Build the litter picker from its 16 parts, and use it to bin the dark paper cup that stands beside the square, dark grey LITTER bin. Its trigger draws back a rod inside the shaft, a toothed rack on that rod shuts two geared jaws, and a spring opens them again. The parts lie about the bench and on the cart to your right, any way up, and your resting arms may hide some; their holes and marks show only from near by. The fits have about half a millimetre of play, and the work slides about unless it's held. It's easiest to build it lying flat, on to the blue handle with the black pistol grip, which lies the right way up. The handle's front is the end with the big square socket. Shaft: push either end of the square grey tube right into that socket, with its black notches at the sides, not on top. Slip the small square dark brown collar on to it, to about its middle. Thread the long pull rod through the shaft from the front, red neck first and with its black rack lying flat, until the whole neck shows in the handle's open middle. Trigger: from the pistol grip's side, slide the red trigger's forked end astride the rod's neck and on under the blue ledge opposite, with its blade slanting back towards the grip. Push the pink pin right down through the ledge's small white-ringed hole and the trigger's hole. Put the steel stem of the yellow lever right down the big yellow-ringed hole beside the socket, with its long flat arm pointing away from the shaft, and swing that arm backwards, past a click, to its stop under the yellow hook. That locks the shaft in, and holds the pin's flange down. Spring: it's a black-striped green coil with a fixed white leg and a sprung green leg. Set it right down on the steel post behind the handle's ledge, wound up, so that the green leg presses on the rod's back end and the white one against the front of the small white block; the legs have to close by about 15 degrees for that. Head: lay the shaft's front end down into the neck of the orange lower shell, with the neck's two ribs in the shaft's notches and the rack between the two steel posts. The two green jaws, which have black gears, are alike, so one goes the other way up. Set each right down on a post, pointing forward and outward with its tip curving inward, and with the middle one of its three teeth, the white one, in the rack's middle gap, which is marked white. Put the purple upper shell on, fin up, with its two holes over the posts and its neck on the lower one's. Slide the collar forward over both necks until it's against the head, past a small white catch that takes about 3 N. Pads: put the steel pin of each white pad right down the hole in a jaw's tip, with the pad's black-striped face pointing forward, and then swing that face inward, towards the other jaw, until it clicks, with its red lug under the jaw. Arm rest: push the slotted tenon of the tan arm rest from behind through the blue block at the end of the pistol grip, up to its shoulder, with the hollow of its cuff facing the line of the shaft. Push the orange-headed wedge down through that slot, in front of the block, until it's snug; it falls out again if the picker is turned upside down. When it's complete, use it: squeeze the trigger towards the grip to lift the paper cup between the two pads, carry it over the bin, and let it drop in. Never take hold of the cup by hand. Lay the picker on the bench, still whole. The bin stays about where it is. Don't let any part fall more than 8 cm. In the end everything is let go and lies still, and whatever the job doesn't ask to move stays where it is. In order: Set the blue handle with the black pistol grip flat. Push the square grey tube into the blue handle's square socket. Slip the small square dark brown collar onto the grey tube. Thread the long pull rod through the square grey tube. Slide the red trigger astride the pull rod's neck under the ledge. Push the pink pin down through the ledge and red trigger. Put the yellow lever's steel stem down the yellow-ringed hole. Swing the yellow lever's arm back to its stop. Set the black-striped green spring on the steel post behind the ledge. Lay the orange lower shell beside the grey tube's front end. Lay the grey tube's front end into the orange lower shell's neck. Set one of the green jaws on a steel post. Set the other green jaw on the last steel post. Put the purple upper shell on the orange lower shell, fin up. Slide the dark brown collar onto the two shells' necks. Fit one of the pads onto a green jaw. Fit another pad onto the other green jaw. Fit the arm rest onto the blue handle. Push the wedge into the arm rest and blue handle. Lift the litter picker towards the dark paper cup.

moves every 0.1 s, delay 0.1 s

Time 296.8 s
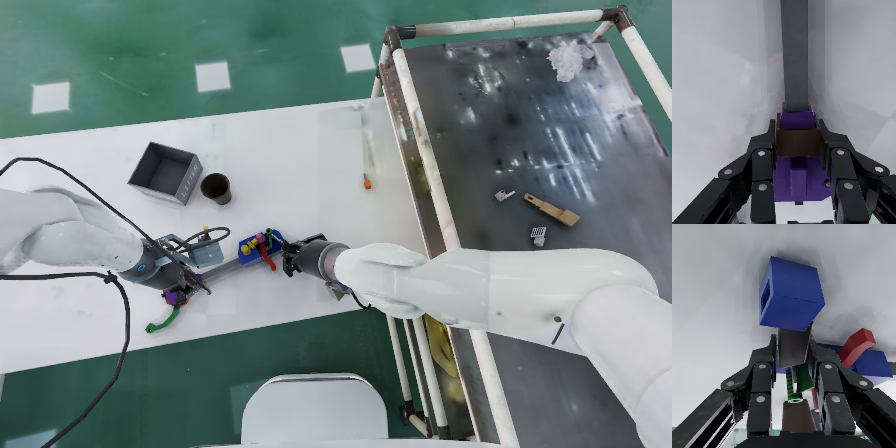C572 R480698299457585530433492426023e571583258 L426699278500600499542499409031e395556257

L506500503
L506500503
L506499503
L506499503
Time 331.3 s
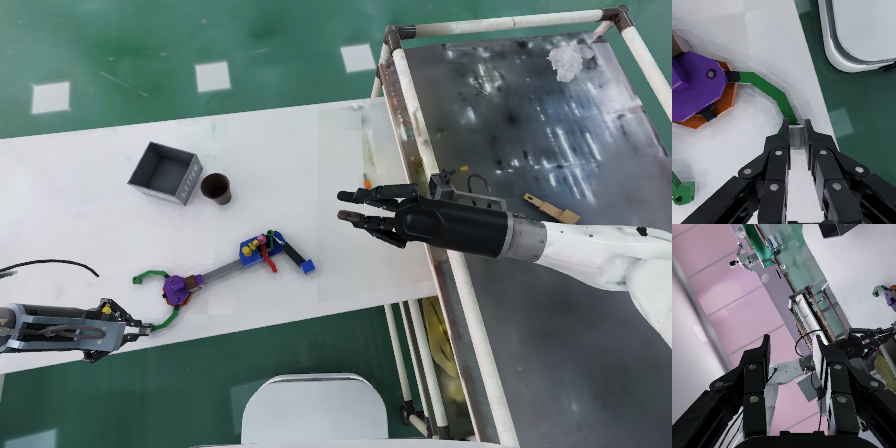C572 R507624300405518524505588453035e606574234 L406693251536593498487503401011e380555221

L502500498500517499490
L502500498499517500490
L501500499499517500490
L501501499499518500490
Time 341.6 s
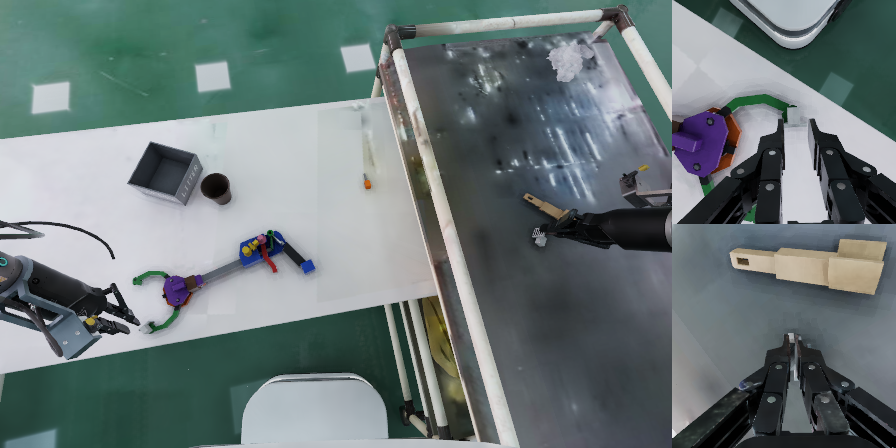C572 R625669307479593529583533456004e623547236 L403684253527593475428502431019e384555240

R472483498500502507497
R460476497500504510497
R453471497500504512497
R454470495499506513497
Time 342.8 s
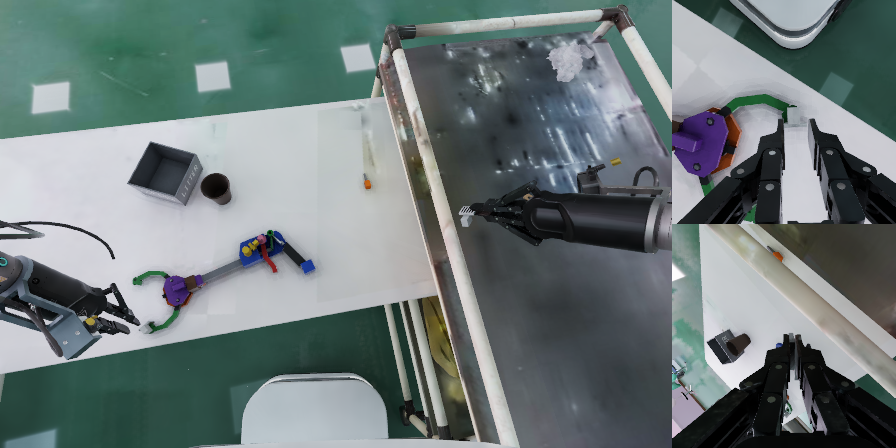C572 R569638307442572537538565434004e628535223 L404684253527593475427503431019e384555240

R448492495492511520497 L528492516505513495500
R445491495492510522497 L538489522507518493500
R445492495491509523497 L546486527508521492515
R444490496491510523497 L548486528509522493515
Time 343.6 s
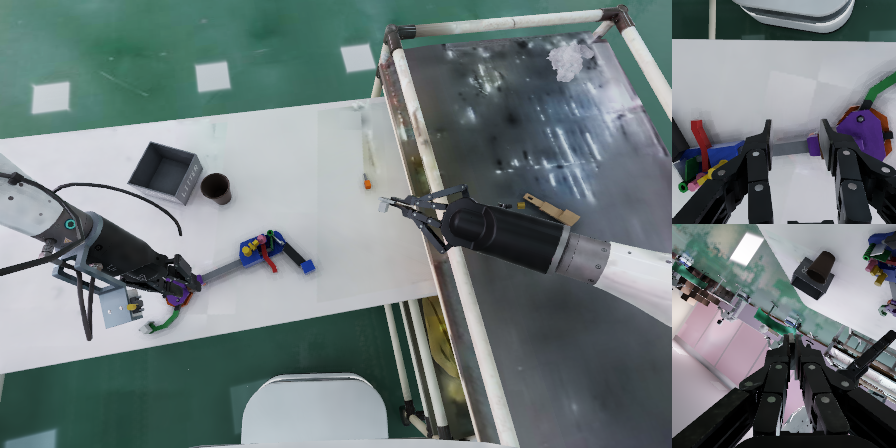C572 R528629305419538545478552417004e623553220 L436674272532593480406528479038e389556249

R445502497492513522497 L550486529511523494500
R448512496492515519497 L550486529511523495500
R459534495490516511497 L550486529512523495500
R468549495490515504497 L551485529512523495500e523495526
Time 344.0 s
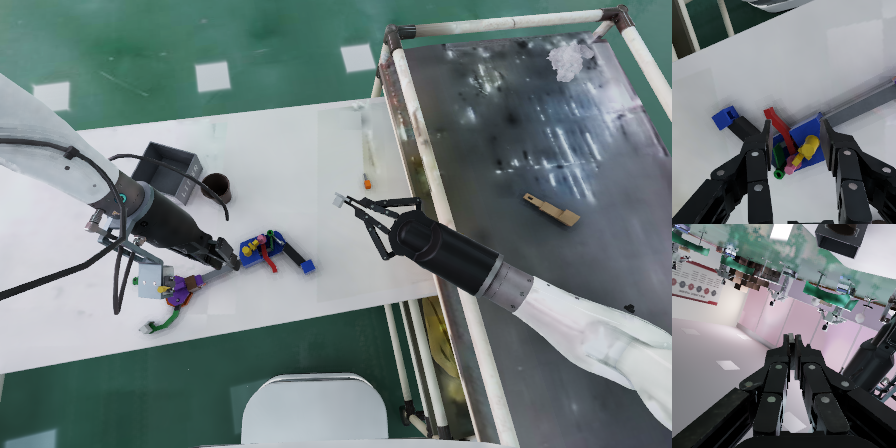C572 R509632305421523557451535420004e612570212 L456668284533593484408536515039e397556259

R476560496489513498497 L549486529513523496500e524494526
R479563497488512496497 L552485531513523496500
R482561499489510495497 L549486529513521496500
R483558498489509496497 L546487528512520496500
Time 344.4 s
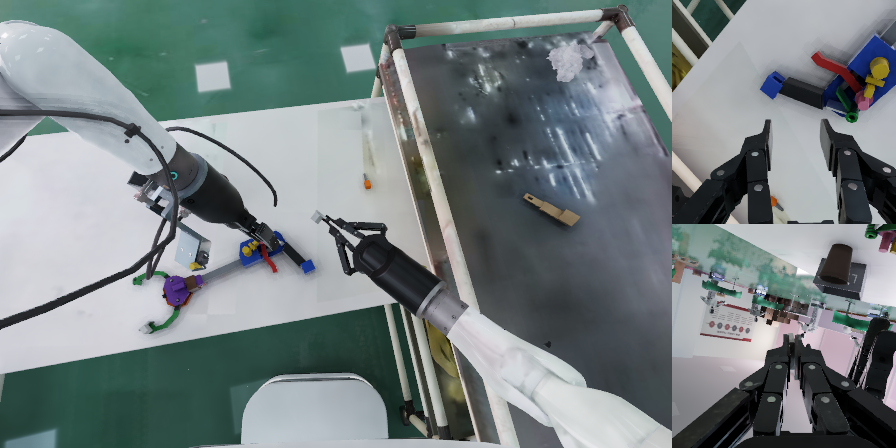C572 R502656304434535566439526425004e597583202 L477662296535593489421535550039e407555269

R486541499492506497497 L532491520509515498500
R488526499495504498497 L522494514506509499500
R494511501 L508499507503504500500
R497504500 L502500504
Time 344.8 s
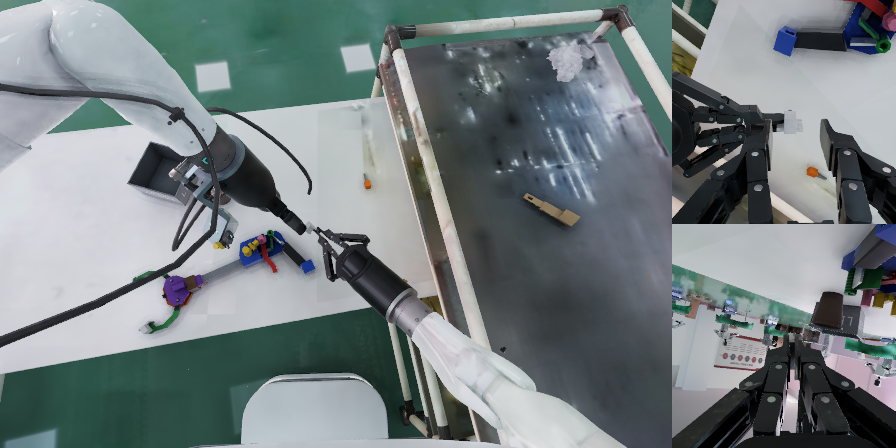C572 R498671304441545567434522428004e586589200 L489659303536593493433531567039e415554275

R499500500 L498501502
L499501502
L499501502
L499500502
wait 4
L502503500500500500490
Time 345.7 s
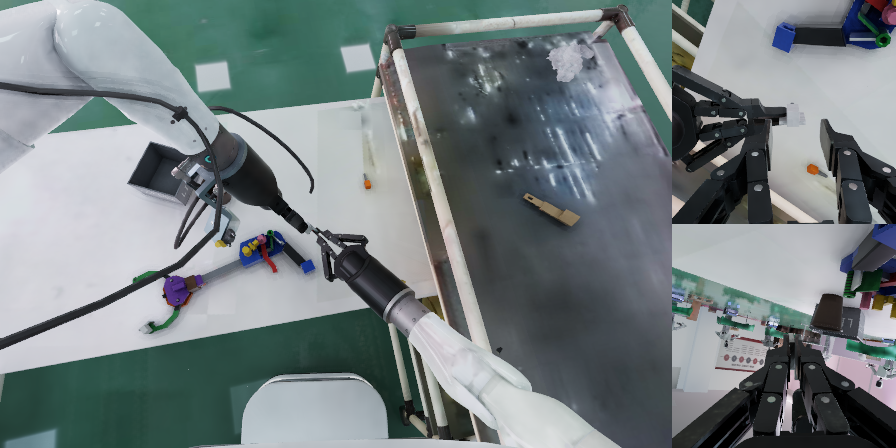C572 R497672304441545567434522428004e585589200 L489659303536593494433530568039e415554275

L504506501500500500490
L507510499500500500487
L507511499500500500492
L505509498499500500495
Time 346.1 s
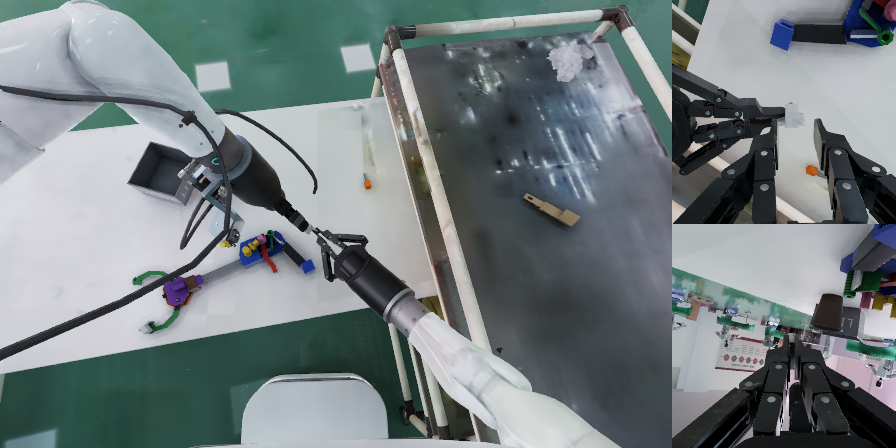C572 R497672304441545567434522428004e585589200 L490662304536593494432530567027e417555275

L504507499
L505507498
L505508497
L503507498
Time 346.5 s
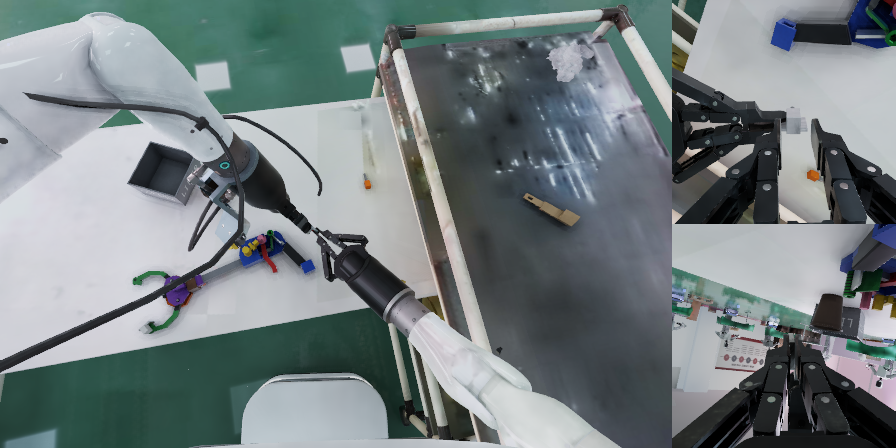C572 R497672304441545567434522428004e585589200 L492665304535593494432530567024e419557275

L503507498
L504507498
L503505498
L501502499500500500476
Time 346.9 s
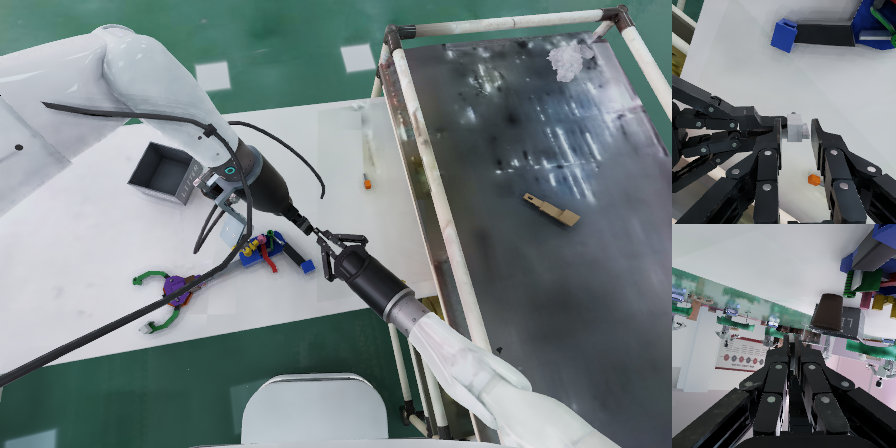C572 R497672304441545567434522428004e585589200 L493667304535593494432530567024e420558275

L501501499500500500476e497496501
L501500499500501499485e497496501
L499500500500500500489
L499500500500499500489
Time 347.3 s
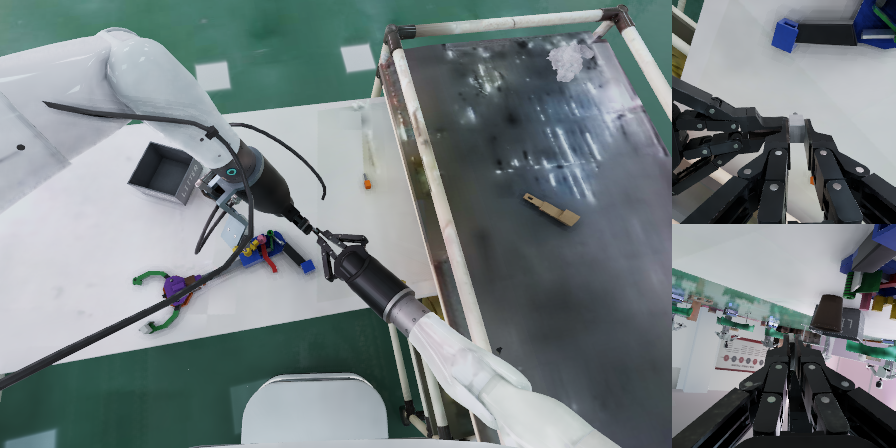C572 R497672304441545567434522428004e585589200 L493668303536593493433530568012e420557275

L500500500500500500489
hold
hold
hold
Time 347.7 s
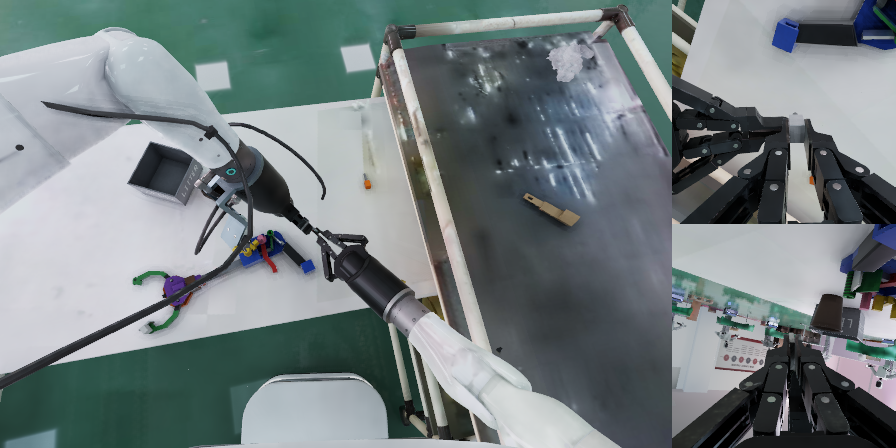C572 R497672304441545567434522428004e585589200 L493667303536593493433531567012e420558275

hold
R500500500500500501514
R500500500500500501508
R500500500500500500505
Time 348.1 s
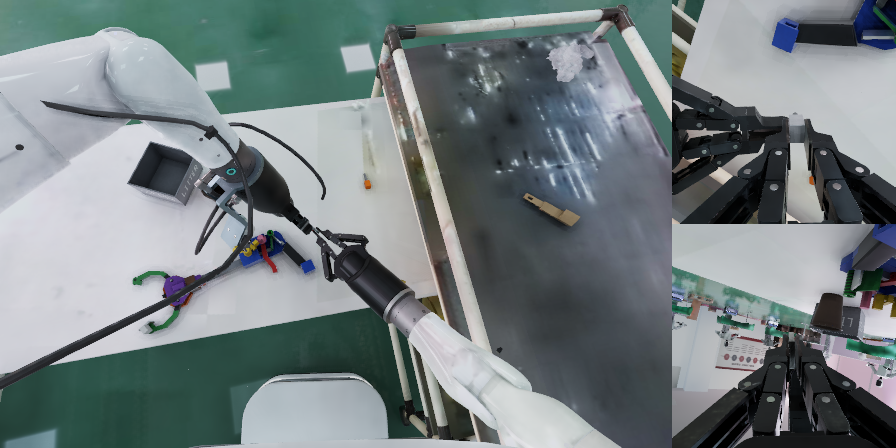C572 R497671304441544568434522428008e585589200 L493667303536593493432531567012e420557275

R501503499
R501502499
R501502499
hold
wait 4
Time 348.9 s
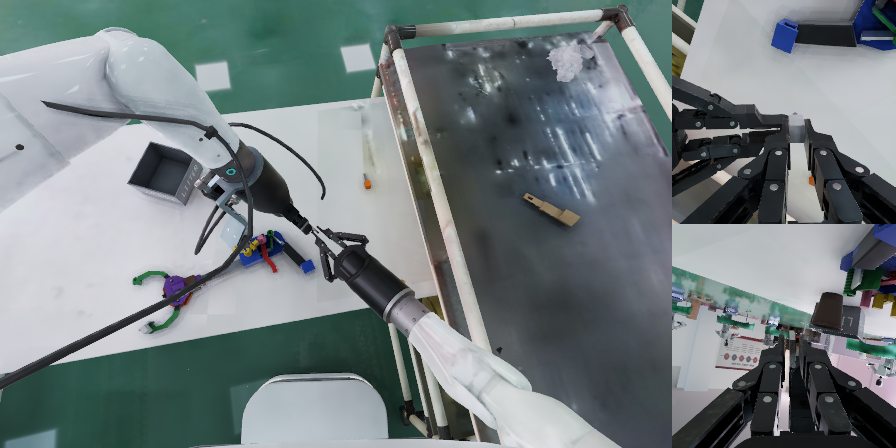C572 R497671304441544567434522428011e585589200 L493668303536593493432531567012e420557275

R503498497
R506496493
R512491486
R517488481 L500500500
R515491482 L491501498498494501490
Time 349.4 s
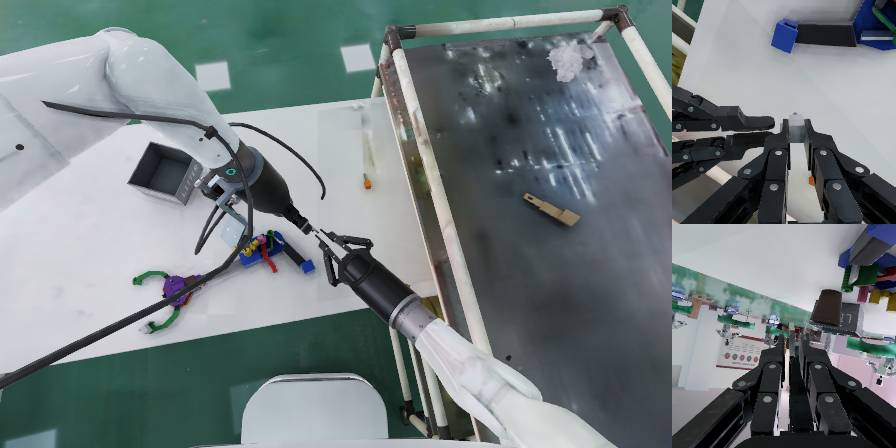C572 R500669301441544568434522428011e587587197 L493668303536593493432531567012e419557275

R511494486 L483502496496487501490
R505496494 L465506493493477503490
R502498498 L453508491490468504490
L446509490489464505490
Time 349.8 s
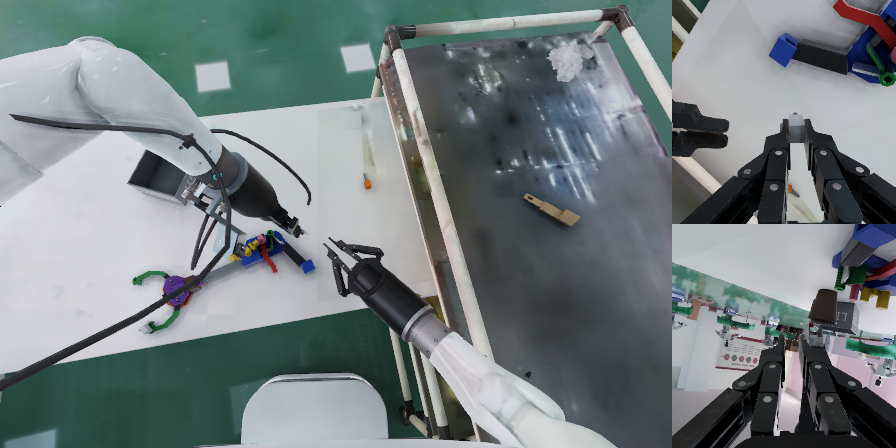C572 R504667296441545567434522428011e591584193 L485668301535593495417534545012e413558271

L445508490489463505490
L445508489490463505490
L444509489490463505490
L444511489490463505490
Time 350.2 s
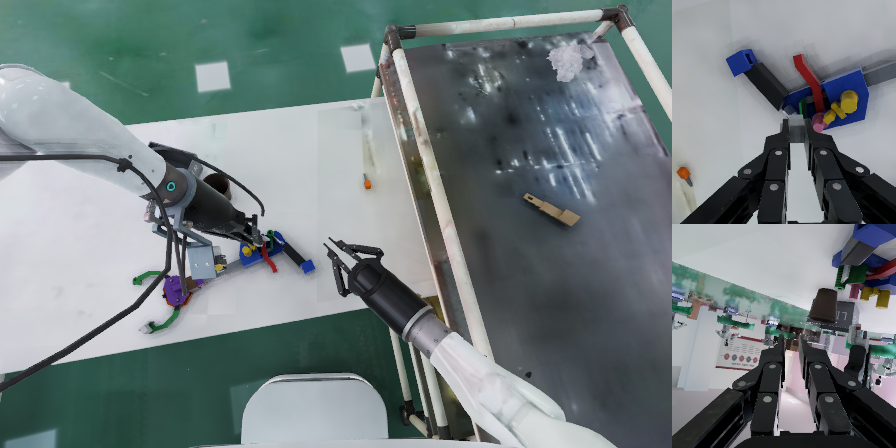C572 R504667296441545567434522428011e591584193 L464672296531595497405531490012e400557261

L444511489490463505490
L445511488491463506490
L445511488491462506490
L445511489492463506490
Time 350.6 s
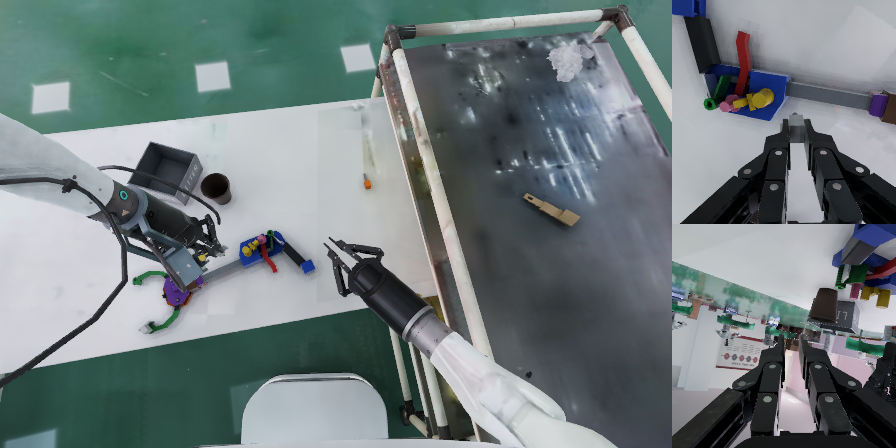C572 R504666296441544567434522428011e591584193 L443676291525597499424519438012e391556252

L443511489493463506490
L443511488494463507490
L443511488494463507490
L444511489494463507490
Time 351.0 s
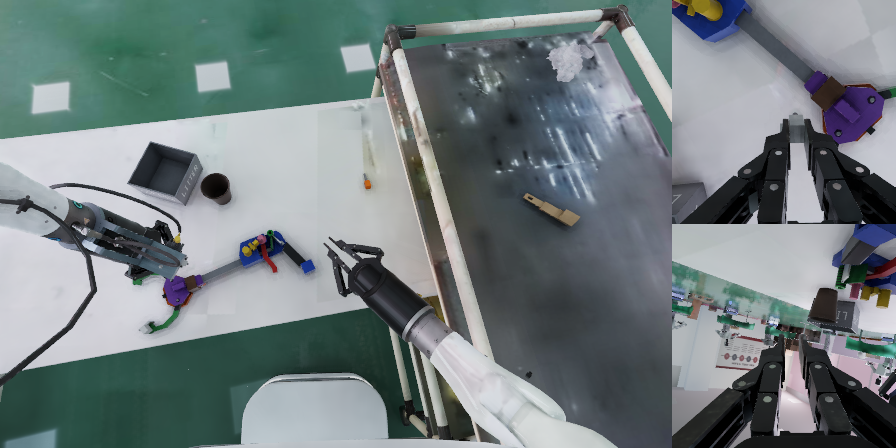C572 R504666296441544567434522428011e591584193 L422680286517598500467506406012e385554244

L443511488495463507490
L446512488496466507490
L448514488496467507490
L463512493498476506490
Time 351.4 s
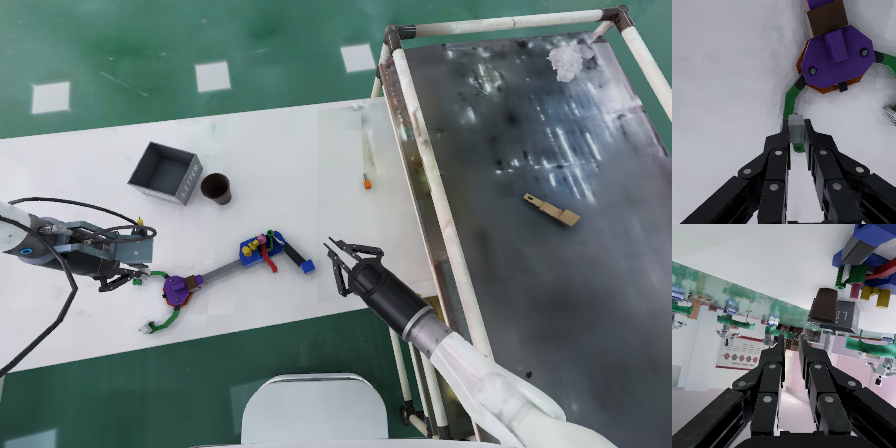C572 R504666296441544567434522428011e591584193 L401685282508600499518498402012e383553239

L475510495499485504490
L488505498500494502490
L495502498
hold
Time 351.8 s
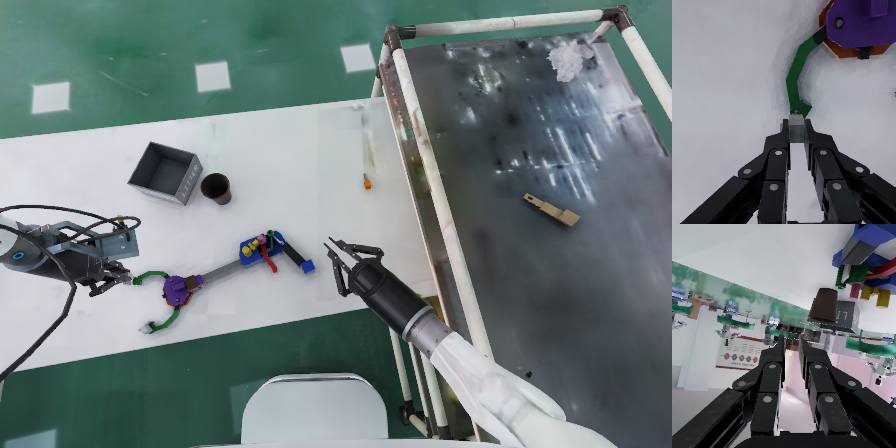C572 R504666296441544567434522428011e591584193 L392688280504600499536498407011e383554238

L498500499
L497500499
L497500499
L498500499
hold
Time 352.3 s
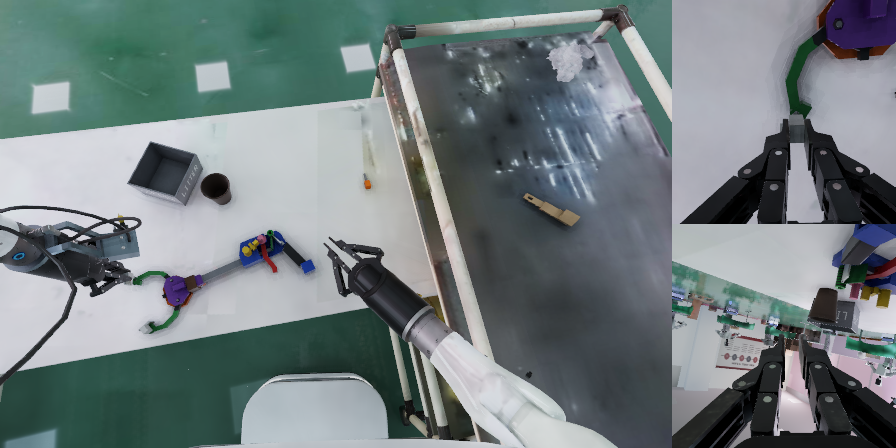C572 R504666296441544567434522428011e591584193 L393688280504600499536498407011e383554237

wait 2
L498502499
L496504498499501499490
L495505497
L499506498
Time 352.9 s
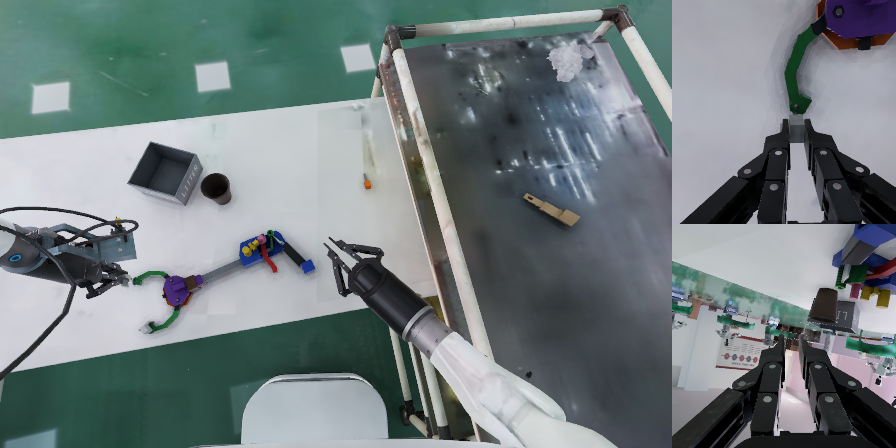C572 R504666296441544567434522428011e591584193 L390689279504600499535497406012e383554237

L502506500
L503507499
L505505501
L505504501
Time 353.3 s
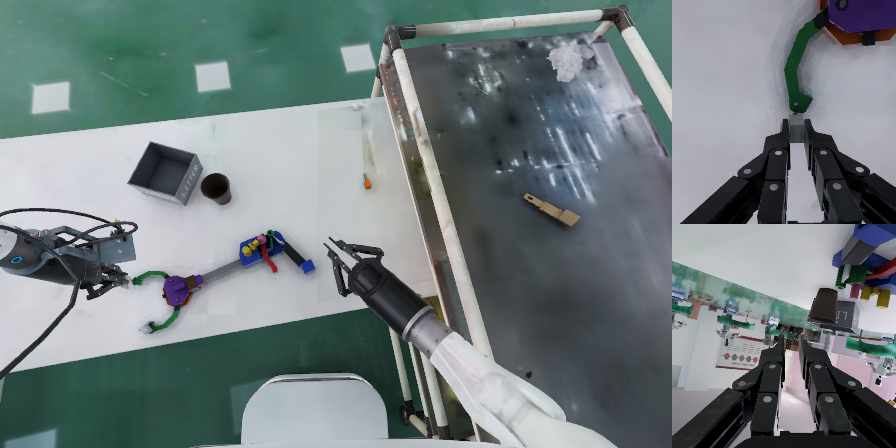C572 R504666296441544567434522428011e591584193 L390691279504600498535497407012e383555238

L504503501
L504502501
L504503501
L504504501
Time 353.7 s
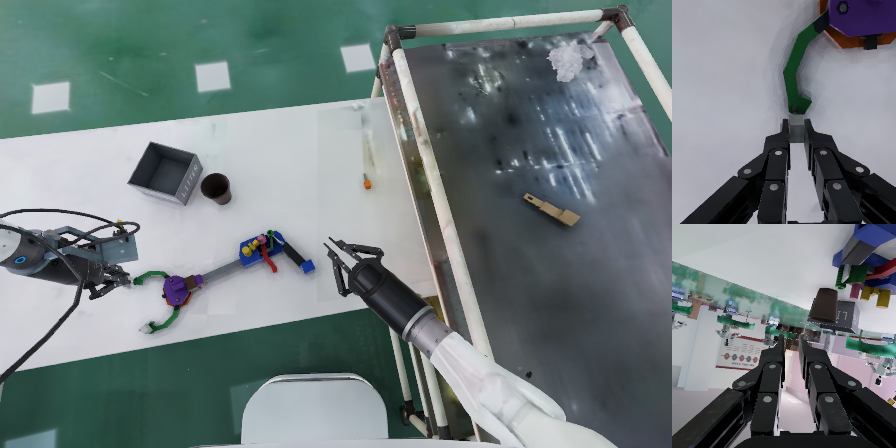C572 R504666296441544567434522428011e591584193 L390692279504600498536497407012e384556238

L504504501
L503505500
L500500500
L500500500
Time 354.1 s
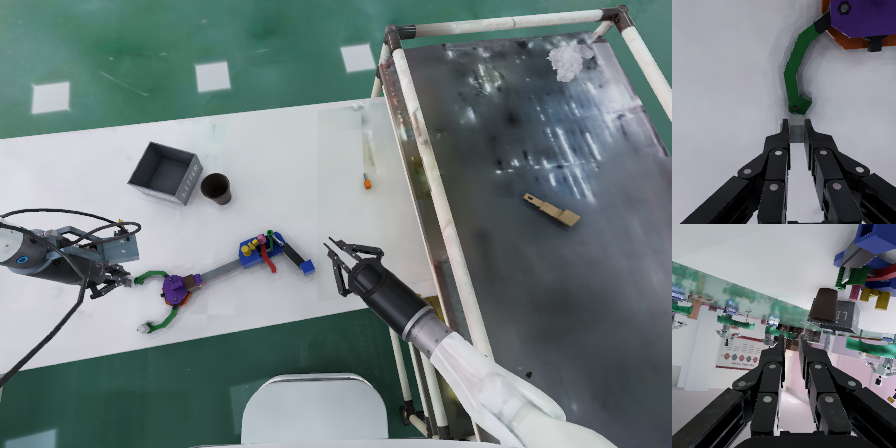C572 R504666296441544567434522428011e591584193 L390693279504600499535497407012e384556238

hold
hold
hold
hold
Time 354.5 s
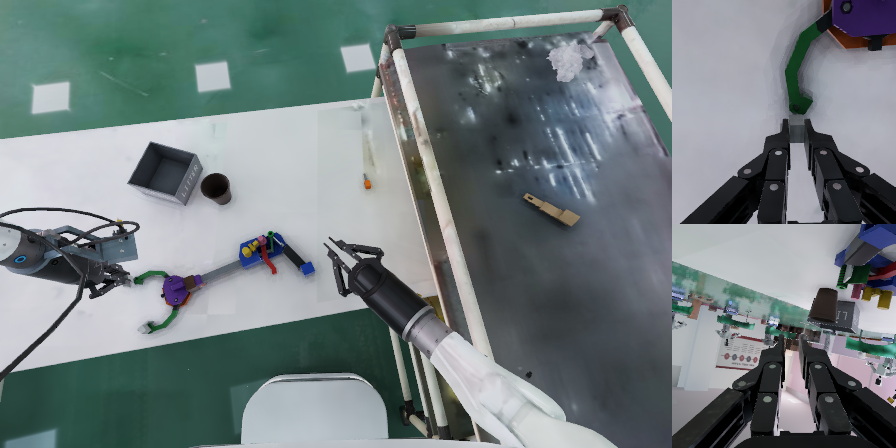C572 R504666296441544567434522428011e591584193 L390692279504600499535497407012e384556238

L501497499
L501493499
L503492499
L504493498
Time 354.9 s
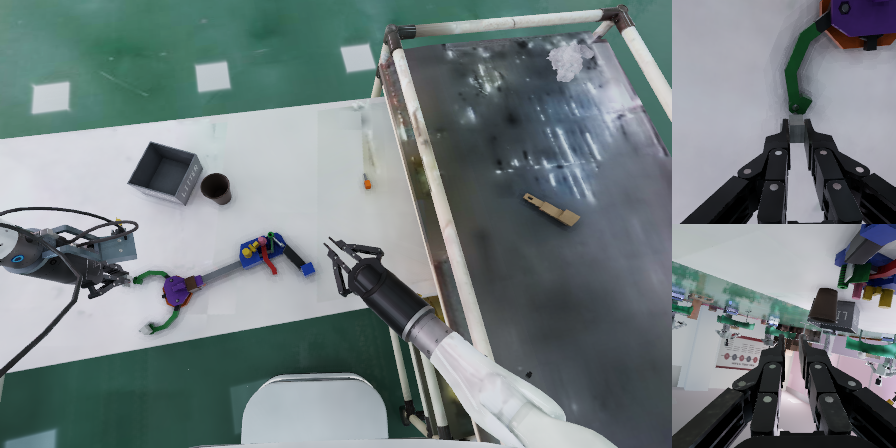C572 R504666296441544567434522428011e591584193 L391691279505600499536497407012e384555238

L502496498
L500498497
L499500498
L499500498
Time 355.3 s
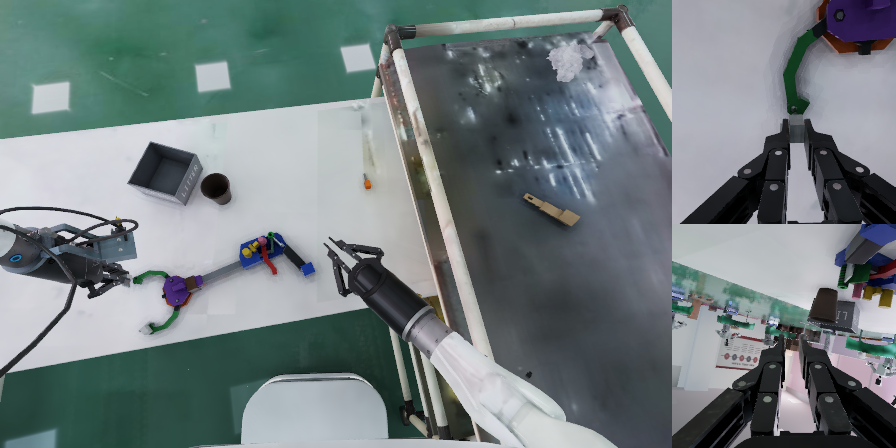C572 R504666296441544567434522428011e591584193 L391689279505600499536497407012e383554237

L500500498
L501500498
hold
hold
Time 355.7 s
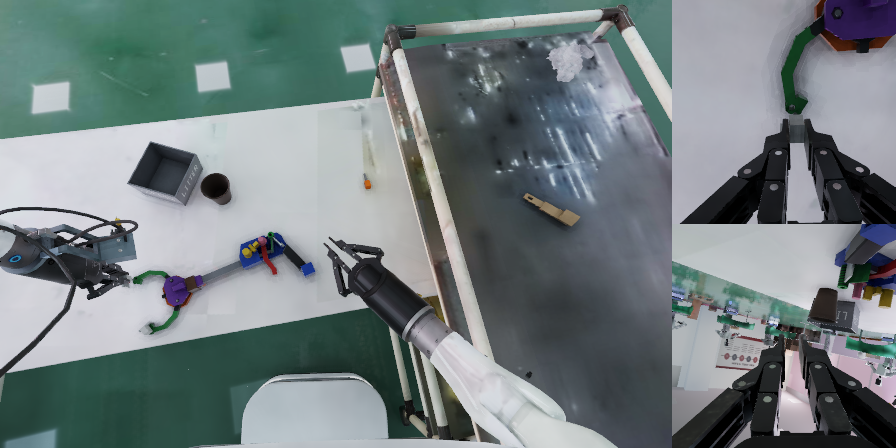C572 R504666296441544567434522428011e591584193 L391689279504600499535497407012e383554237

hold
L501502501501502497490
L502503502503503494490
L501505502503500496490
L499505501
L501505502
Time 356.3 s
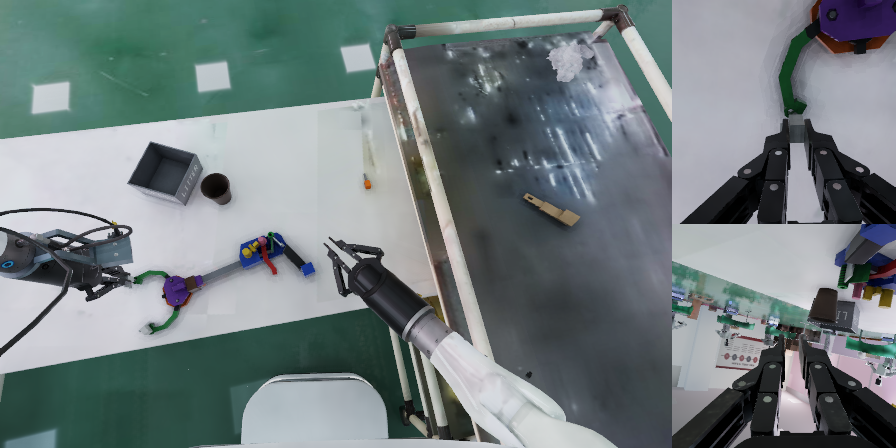C572 R504666296441544567434522428011e591584193 L391691278509600501532498405012e382555236

L503504503
L504503503
L504503502
L504503502
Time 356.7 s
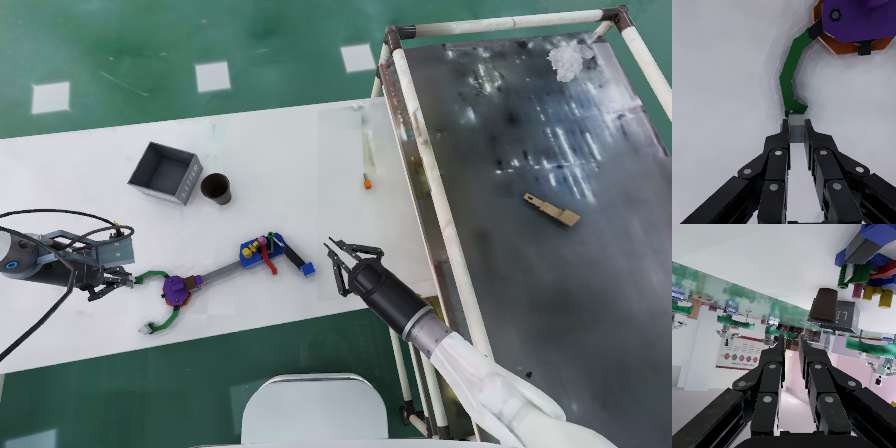C572 R504666296441544567434522428011e591584193 L392692279509600501533498405012e383555236

L504503502
L503504502
L500500500
L500500500
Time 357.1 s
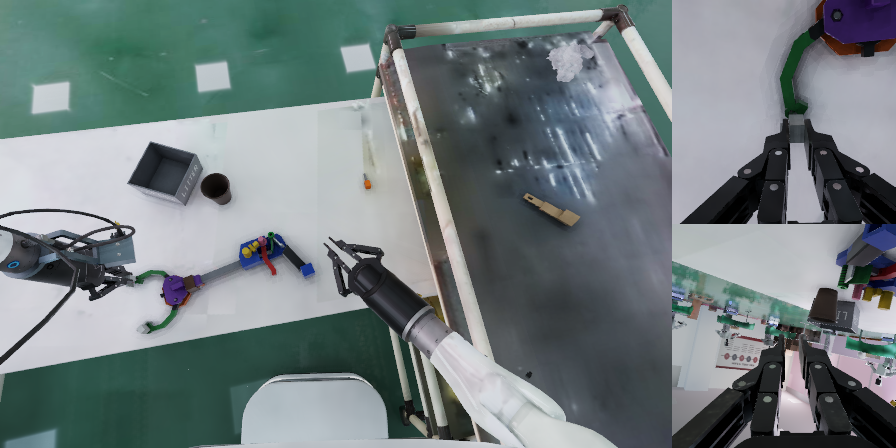C572 R504666296441544567434522428011e591584193 L392692279509600501533498405012e383556236

hold
hold
hold
hold
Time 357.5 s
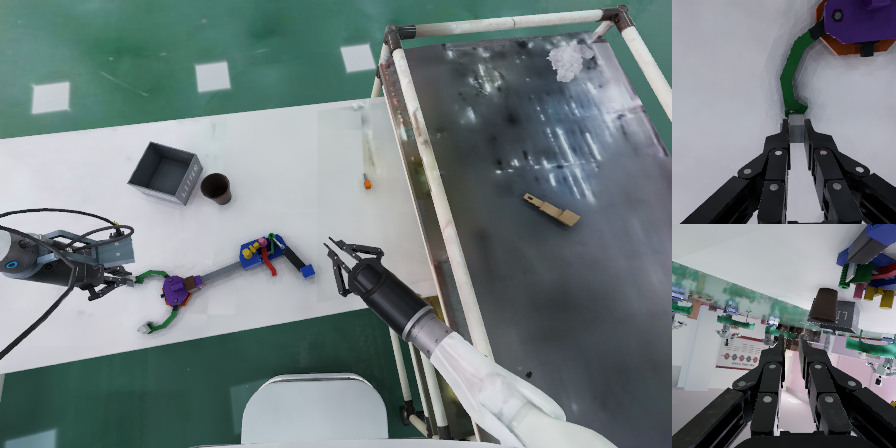C572 R504666296441544567434522428011e591584193 L392692279509600501533498405012e383555236

L500498500
L500494500
L500492501
L499492501
L499495501
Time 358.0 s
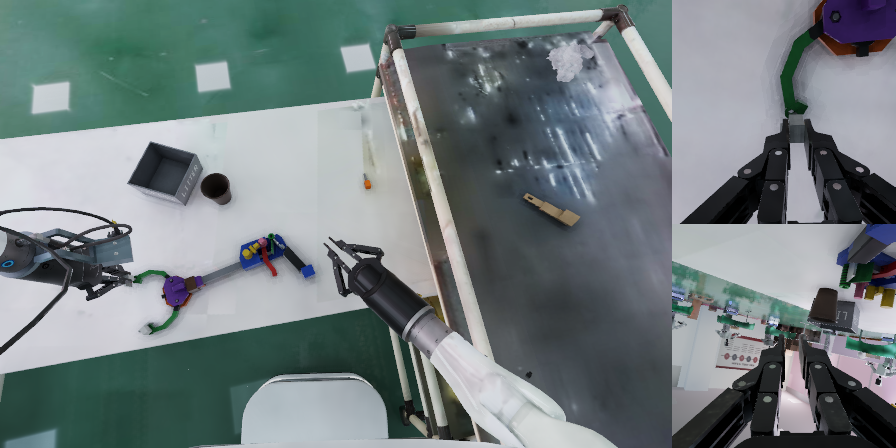C572 R504666296441544567434522428011e591584193 L392690279509600501533498405012e382554236

L499497501
hold
hold
hold
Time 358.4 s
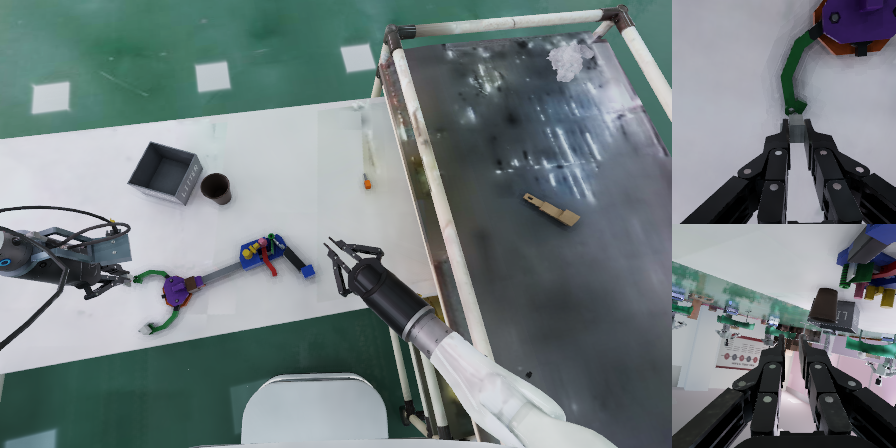C572 R504666296441544567434522428011e591584193 L392689279509600501533498405012e382554236

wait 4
L498502501500501499490
L496503502500503499490
L498505502
L502506502
L503506501
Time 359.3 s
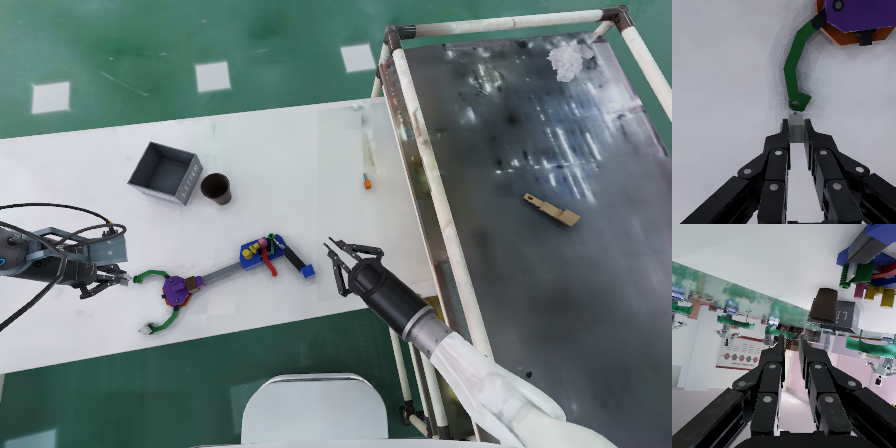C572 R504666296441544567434522428011e591584193 L390690280510600501530498405012e383555236

L503505501
L504504501
L504503501
L504503501
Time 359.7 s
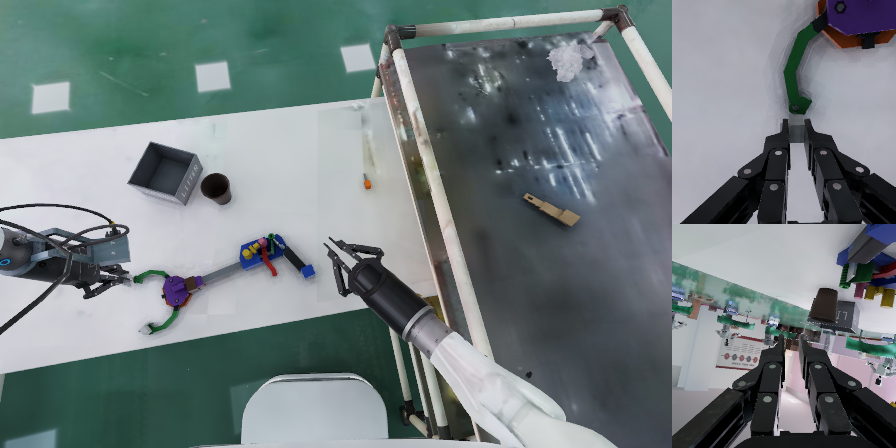C572 R504666296441544567434522428011e591584193 L390692280510599501530498405012e383556237

L503504501
L502505500
L501505499
L501506499
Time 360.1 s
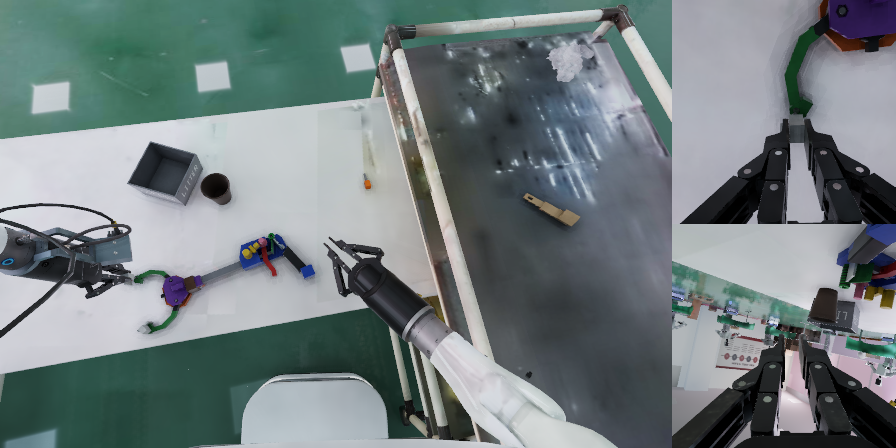C572 R504666296441544567434522428011e591584193 L391692280510599501530498405012e384556237

L501506499
L500500500
L500500500
hold
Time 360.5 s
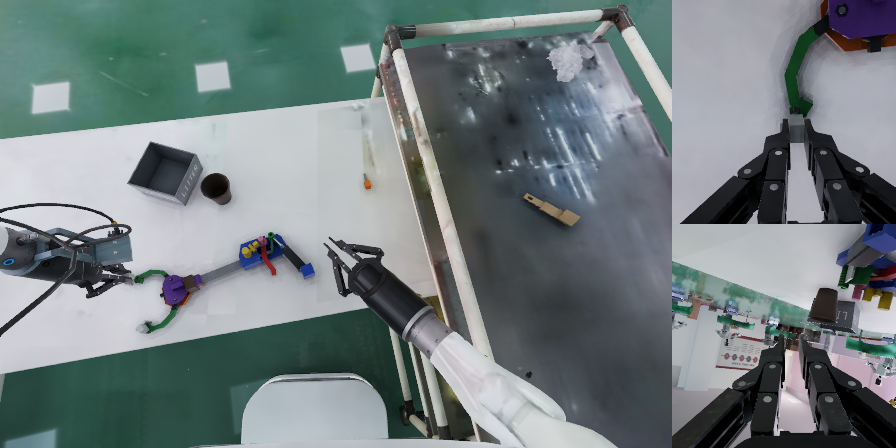C572 R504666296441544567434522428011e591584193 L390693280510599501530498405012e384556238

hold
hold
hold
L500497499
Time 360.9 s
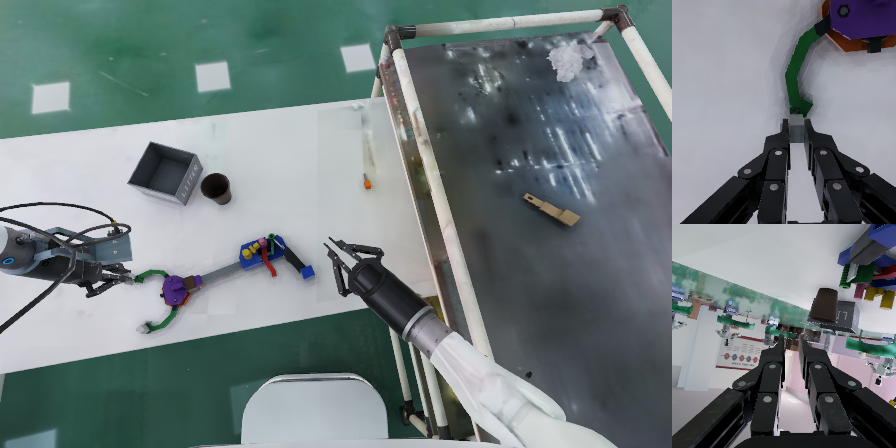C572 R504666296441544567434522428011e591584193 L390693281510599501530498405012e384556238

L500493499
L499492498
L498492496500500499490
L498495496
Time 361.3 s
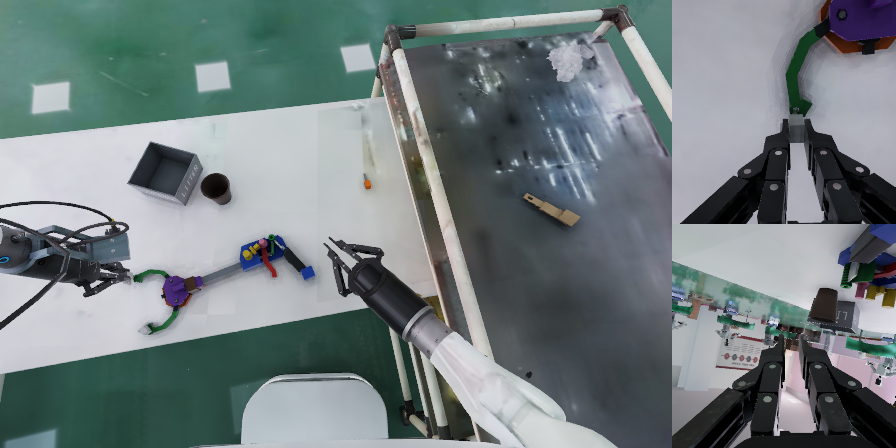C572 R504666296441544567434522428011e591584193 L391690280511599501530498405012e383555237

L499499498
hold
hold
L502501499
